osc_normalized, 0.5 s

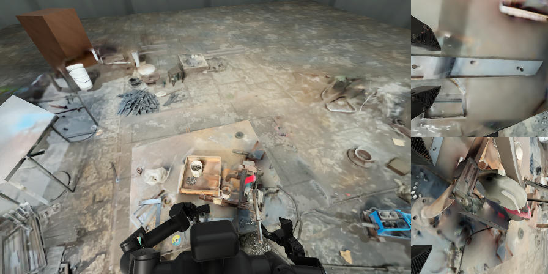R 268 -340 234, 79 19 -58, 24 -97 1, 108. L 343 50 32, 0 -37 -93, -100 0 0, 54. Camera -62 7 1299, 68 0 -73, -3 -100 -3

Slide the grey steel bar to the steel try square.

[0.000, 0.000, 0.000, 0.000, 0.000, 0.000, -1.00, 0.007, 0.003, -0.073, 0.003, 0.003, -0.004, 0.08]
